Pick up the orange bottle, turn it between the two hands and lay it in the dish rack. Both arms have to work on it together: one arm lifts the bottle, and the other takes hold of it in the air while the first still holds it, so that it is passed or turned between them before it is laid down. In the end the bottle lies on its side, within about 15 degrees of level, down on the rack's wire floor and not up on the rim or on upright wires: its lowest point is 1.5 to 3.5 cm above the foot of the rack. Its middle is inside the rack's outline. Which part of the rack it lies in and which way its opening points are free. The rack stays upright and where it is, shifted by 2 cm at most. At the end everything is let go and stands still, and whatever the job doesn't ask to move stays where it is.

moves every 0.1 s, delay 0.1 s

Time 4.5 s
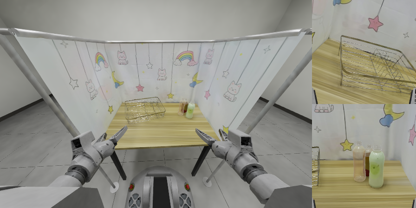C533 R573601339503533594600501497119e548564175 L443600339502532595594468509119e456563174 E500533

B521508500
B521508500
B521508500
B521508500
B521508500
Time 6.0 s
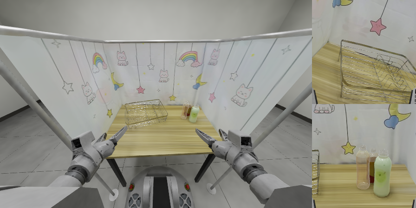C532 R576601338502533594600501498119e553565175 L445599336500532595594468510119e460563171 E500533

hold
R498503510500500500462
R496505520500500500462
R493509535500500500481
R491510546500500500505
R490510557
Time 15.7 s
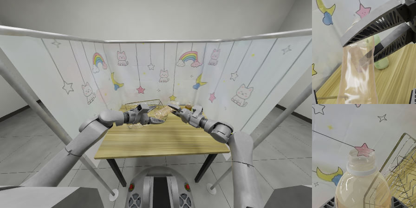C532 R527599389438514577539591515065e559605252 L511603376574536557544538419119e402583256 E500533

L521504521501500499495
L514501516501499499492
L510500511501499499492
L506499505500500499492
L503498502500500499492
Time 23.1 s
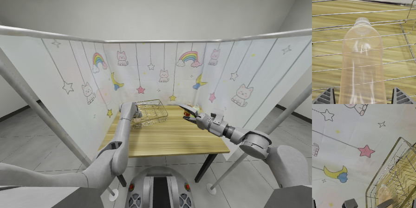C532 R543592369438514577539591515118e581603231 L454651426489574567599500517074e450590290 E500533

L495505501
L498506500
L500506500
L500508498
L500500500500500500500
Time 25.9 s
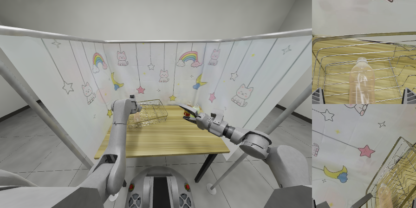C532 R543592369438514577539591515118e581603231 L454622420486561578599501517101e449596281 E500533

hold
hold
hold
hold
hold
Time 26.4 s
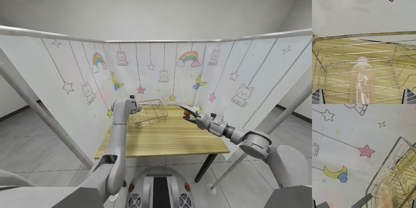C532 R543592369438514577539591515118e581603231 L454622420486561578599501517101e449596281 E500533

hold
hold
hold
hold
hold
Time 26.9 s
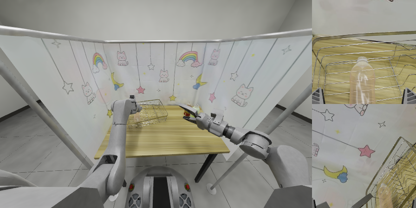C532 R543592369438514577539591515118e581603231 L454622420486561578599501517101e449596281 E500533

hold
hold
hold
hold
hold
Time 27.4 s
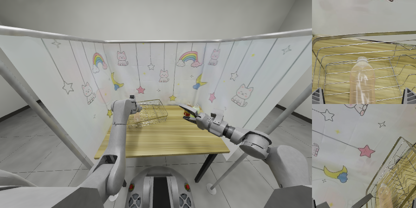C532 R543592369438514577539591515118e581603231 L454622420486561578599501517101e449596281 E500533

done
